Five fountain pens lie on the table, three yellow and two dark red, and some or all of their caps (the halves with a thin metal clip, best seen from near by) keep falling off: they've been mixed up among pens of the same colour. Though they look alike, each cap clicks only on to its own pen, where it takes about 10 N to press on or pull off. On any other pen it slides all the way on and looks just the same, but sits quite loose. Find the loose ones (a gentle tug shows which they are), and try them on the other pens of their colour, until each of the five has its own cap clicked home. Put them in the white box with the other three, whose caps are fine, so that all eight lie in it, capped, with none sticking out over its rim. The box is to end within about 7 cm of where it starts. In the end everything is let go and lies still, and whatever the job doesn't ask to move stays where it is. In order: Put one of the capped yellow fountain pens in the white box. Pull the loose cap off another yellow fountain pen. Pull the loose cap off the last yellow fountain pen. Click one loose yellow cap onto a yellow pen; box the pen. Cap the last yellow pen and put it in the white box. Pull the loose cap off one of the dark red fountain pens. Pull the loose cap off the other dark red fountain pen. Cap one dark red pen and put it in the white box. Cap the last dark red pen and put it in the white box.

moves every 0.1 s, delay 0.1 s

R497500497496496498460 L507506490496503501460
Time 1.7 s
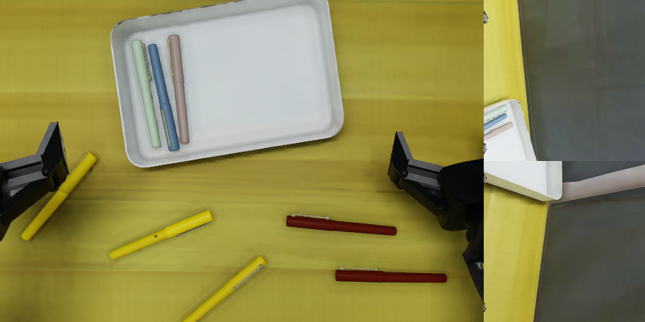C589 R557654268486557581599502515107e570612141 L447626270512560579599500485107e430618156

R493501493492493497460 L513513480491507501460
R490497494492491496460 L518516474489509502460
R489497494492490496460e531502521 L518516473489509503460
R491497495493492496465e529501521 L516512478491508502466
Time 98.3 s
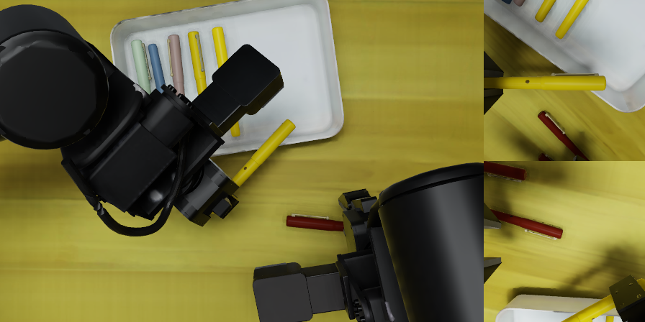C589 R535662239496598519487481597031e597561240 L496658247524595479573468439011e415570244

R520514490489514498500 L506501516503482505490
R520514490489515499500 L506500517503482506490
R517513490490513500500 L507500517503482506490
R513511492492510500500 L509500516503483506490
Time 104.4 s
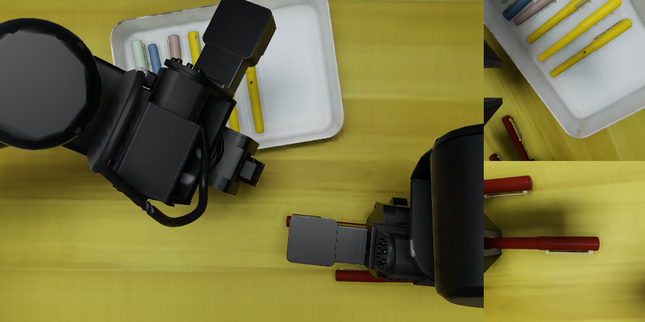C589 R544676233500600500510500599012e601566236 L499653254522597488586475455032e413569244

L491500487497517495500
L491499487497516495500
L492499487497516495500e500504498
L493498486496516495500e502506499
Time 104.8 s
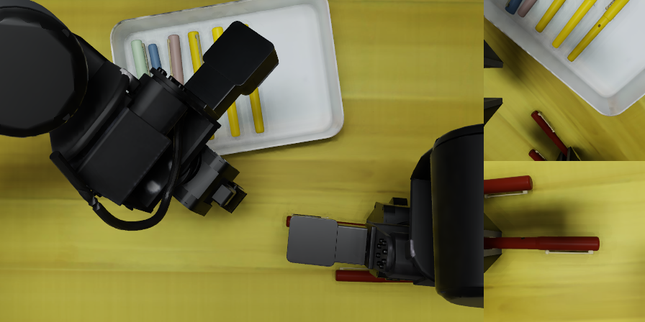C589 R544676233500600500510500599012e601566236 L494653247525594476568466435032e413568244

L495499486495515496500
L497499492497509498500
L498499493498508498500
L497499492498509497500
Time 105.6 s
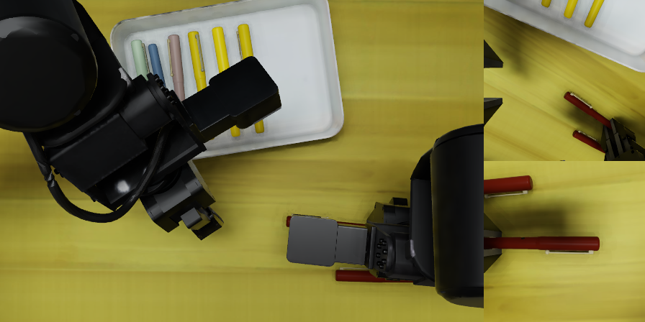C589 R544676233500600500510500599012e601566236 L490652241523590463547456424032e414569244

L499499494498506499500e504493505
L499499493498507499500e505491506
L498500497499505499500
L500500498
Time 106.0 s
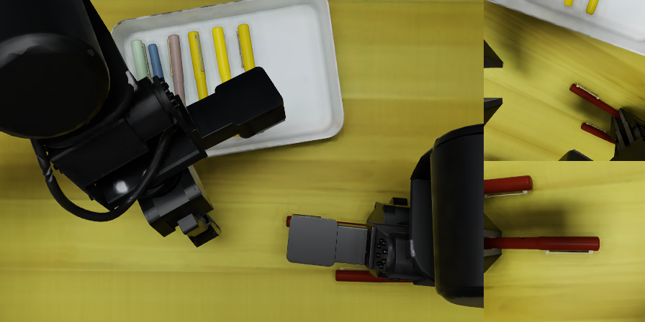C589 R544676233500600500510500599012e601566236 L490652239522588458541453422032e415568245

hold
hold
hold
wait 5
R501486500
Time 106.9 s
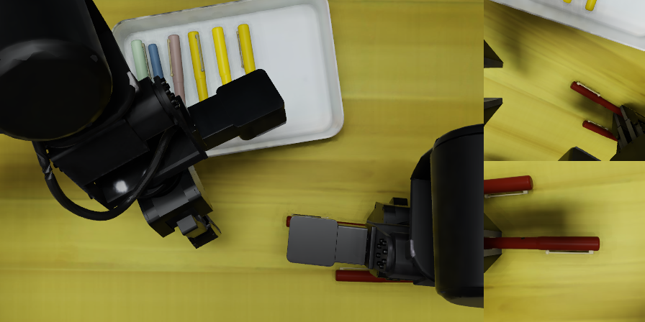C589 R544676233500600500510500599012e602565236 L490652239522588458540453421032e416567245

R501471500
R496475504
R487478509505495502490
R479475509509490501490 Le502491504
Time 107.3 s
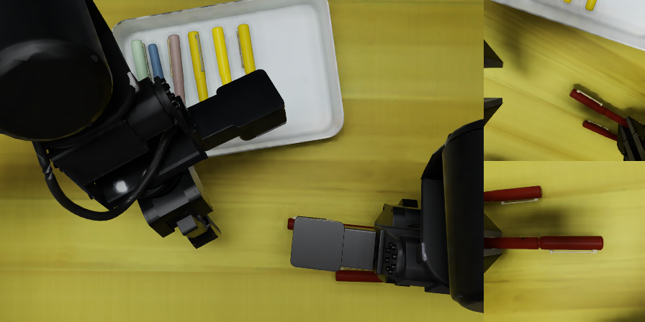C589 R545668234501600502509498600012e602562237 L490652239522588458540453421032e416567245

R481480506507491501490 Le502489504
R479490507507490501490
R475494510510487501490
R468494510512485503490
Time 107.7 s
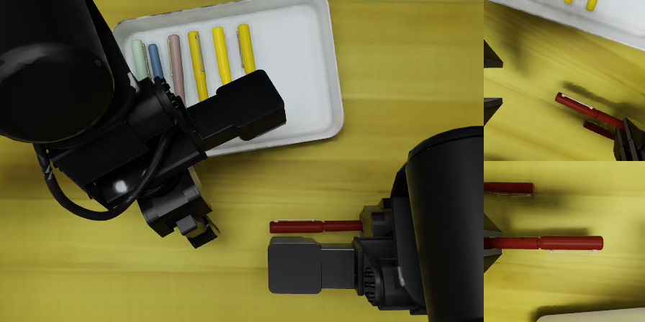C589 R536662238500599515493485599012e596561241 L490652239521588458540453421032e416565246

R470495509512485503490
R471496508511485503490
R473497506510486503490
R482498503506491502490 Le502493503
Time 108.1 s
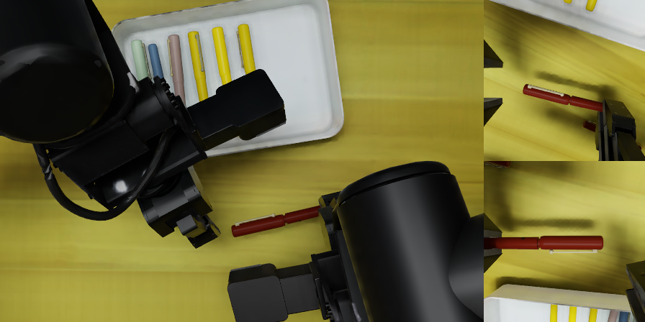C589 R525661243492595531474468591012e588562245 L490652239522588458540453421032e416564246

R485498502505493502490 Le502493503
R485498504506492503490
R485498503505492503490e487493506
R488498501504494502490e488492505
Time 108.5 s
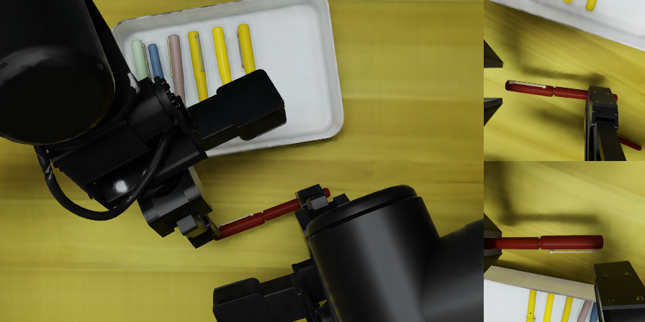C589 R520661244486592536467461586012e583562247 L490652239521588458540453421032e416563246

R492497503503496501490
R493498502502497501490
R492498502502496502490
R491498501502496502490
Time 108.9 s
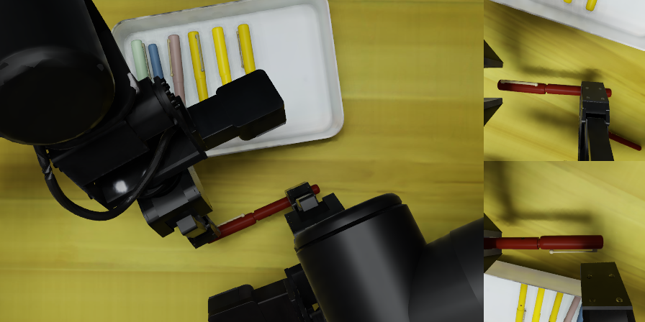C589 R517660246484591539463458583012e581560248 L490652239522588458540453421032e416563246

R492498501502496502490
R491498501503496502490
R493499500502497501490
R495499499
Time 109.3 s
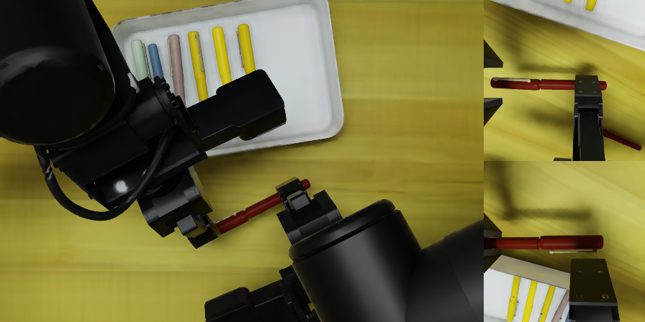C589 R514660247480589542460454579012e579559248 L490652239522588458540453421032e416563246

R498499499
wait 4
L501506497
L503511494501501499500
L502513493
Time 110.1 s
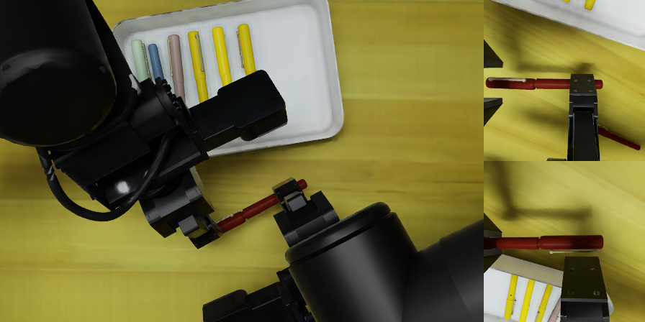C589 R514659247480589542459454579012e579559249 L491654238522588459539453421032e417564246

L502511494
L502509496
L501507497
L500507498
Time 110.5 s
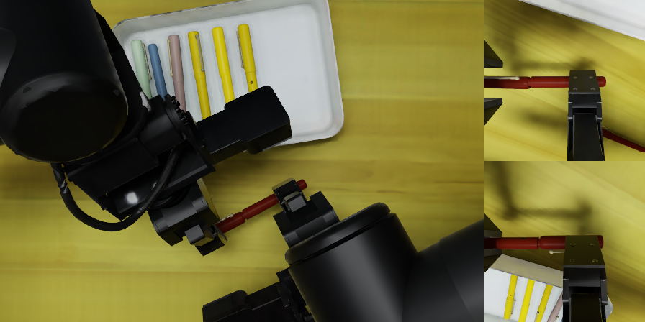C589 R514659247479589542459454579012e579559249 L492657236522588458539453421032e417566246

L500507498
L501507497
L500505498
L499503500
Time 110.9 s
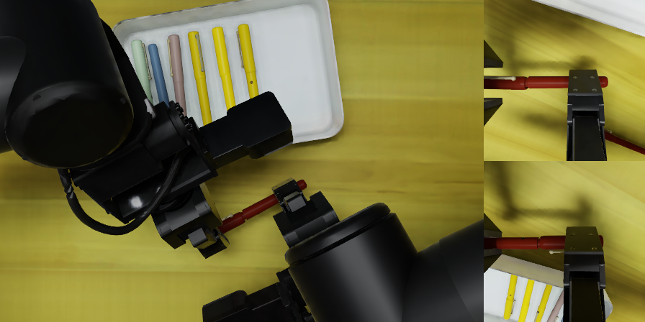C589 R514659247479589542459454579012e579559249 L492659235522588458539453421032e417567246

L499501501501500500468
L500501500500500499468
L499501500500500500480
L499501500500500500489
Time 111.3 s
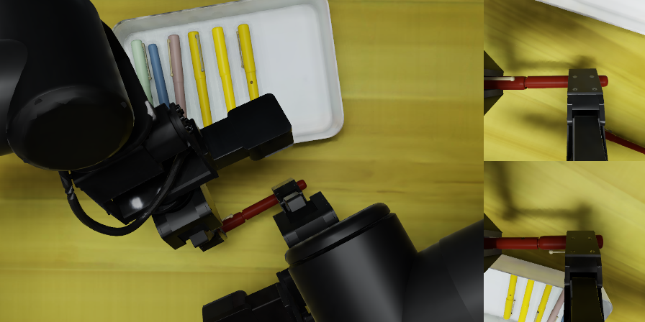C589 R514659247479589542459454579012e579559249 L492659235523588459538453421013e417568246

L499501501500500500489
L499501501500500500489
L499500500
R501500501 L498500500
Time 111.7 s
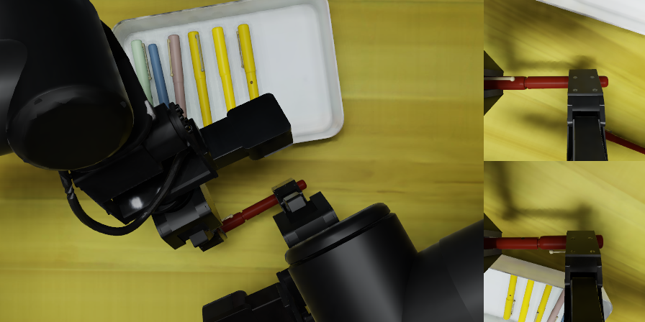C589 R514659247479589541459454579012e579559249 L492659235523588458538453421013e417568246

L498500500
R502500501 L498500499
R502500500
hold
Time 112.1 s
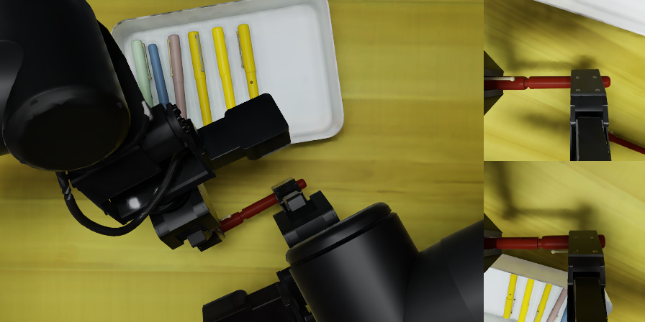C589 R514659247479588542459453579012e579559249 L491659235523588459538453421013e416568245

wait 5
R505500503 L495500497
R510500506 L491500495
R515500508 L487501493
R517500508 L485501492
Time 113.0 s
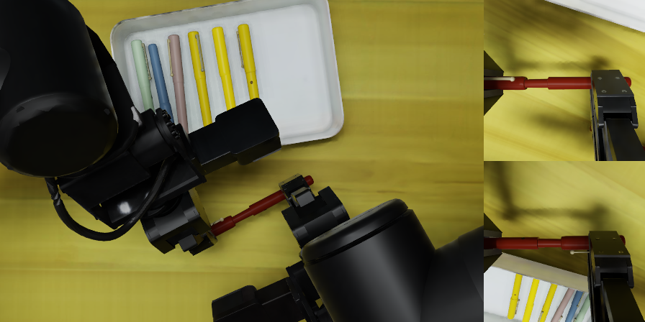C589 R517659248479588542459453579012e581557248 L488660234522588459538453420013e414567244

R516501504497500498490 L484501495503500501490
R515502499494500497490 L485501498506500503490
R513503494492500496490 L485501503508499505490
R514504490490500494490 L484501507510499506490
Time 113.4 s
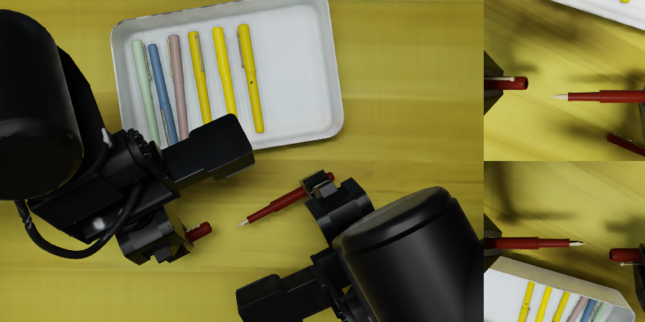C589 R524660248482592534458462582012e585551248 L481661233518592466541462417013e408566241

R513505487487500492490 L482502510513500507490
R513506485486500491490 L481503511515500508490
R513507485486500492490e497495501 L481504511514500508490e492503493
R513508484485500492490e497497501 L482504511514499508490e493505494
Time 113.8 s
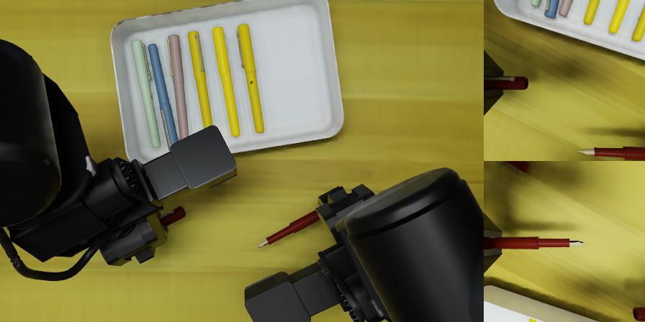C589 R529663240493599513454485588012e583548248 L472663238507599487544486411013e405566239

R510514489488501493490 L487511508511499507490
R507520494492500495490 L491518505508500505490
R504523495496500497490 L495522501504500502490
R502523498 L499522498
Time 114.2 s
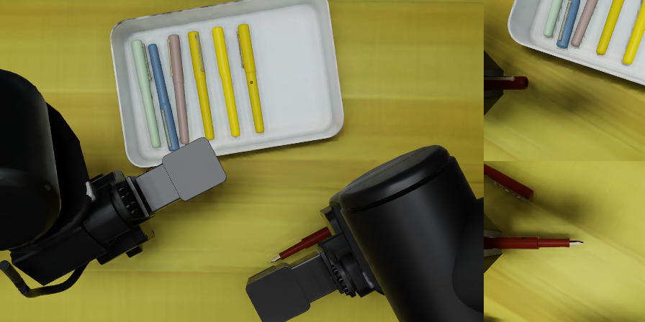C589 R532669237500600500454500589012e581549249 L468668242500600500545500411013e404568238

R500518499 L501517498
R500514499e502515498 L502512498
R499508500e504511498 L502507499
R499504499 L502504499
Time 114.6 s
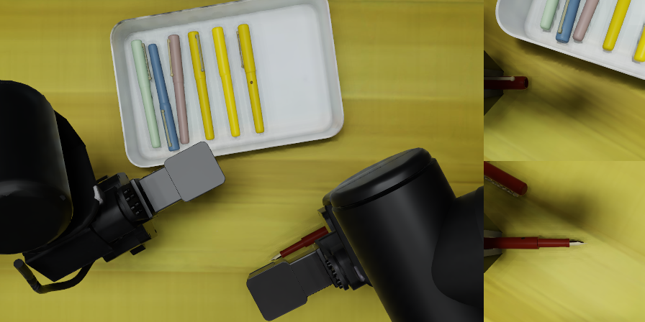C589 R533675236501600500454501589012e580555249 L467674241500600500545501411013e405572237

R499501501500500501521 L502501500499500500521
R499501501500500500521 L502500500499500500521
R500500501500501500517 L502499500500500500516
R500499501500500500505 L502499500500500500505
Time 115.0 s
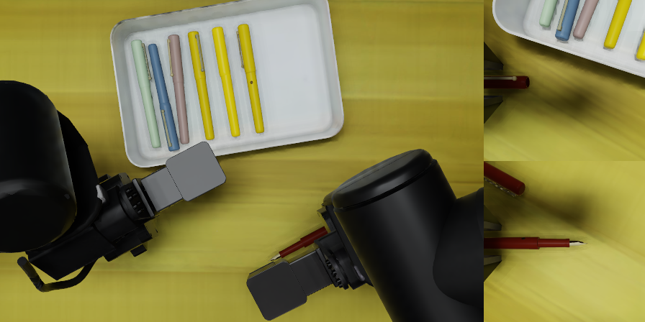C589 R532676236500600500454500589029e581555249 L467675241499600500545500411029e405572237

R500483500 L502484500
R500468500500501500500 L502469501
R511470495501507500500 L511466504496500496500e496489501
R522480488501512501500 L520471503491500493500e503493504
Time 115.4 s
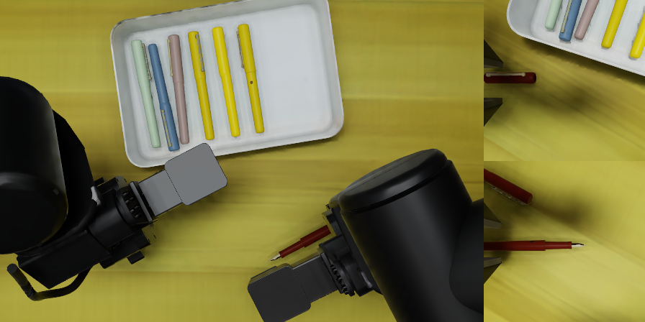C589 R534667235501600500458500591031e586552247 L469666240501600496545496411032e405569238

R523488485500511500500e536504485 L519478503491499494500
R523495485500512500500e535510483 L519484503491500495500
R525500481499515501500 L522486502489500494500
R524502482499512501500 L520489503491500494500
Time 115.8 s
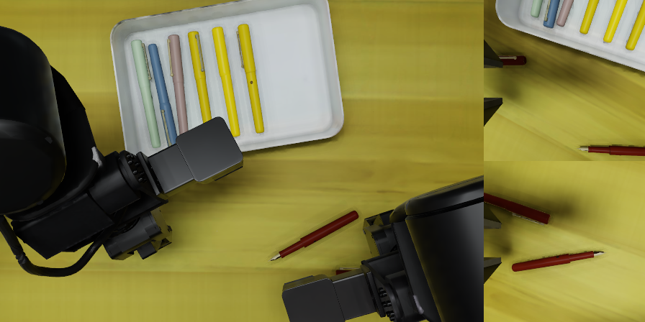C589 R543664230501600501473500596031e597552242 L476659239508598482544480413032e407567240

R522503485499511500500 L518491503492500495500
R522505484499511500500 L517491501492500495500
R521505485499510500500 L516492502493500496500
R516504487499508500500 L512494502494500497500
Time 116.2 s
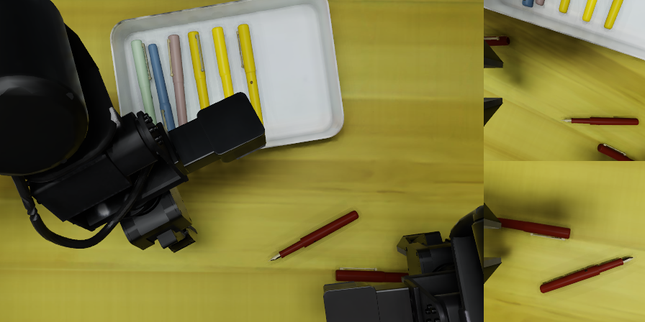C589 R554666223500600500491500600031e608555233 L484655239516593467542463417032e412567243

R512504490500507500500 L510495502496500497500
R509504492500505500500e513507487 L508496501497500498500
R507504492499504500500 L507497500497500498500
R505503495499503500500 L506498500497500498500e504493504
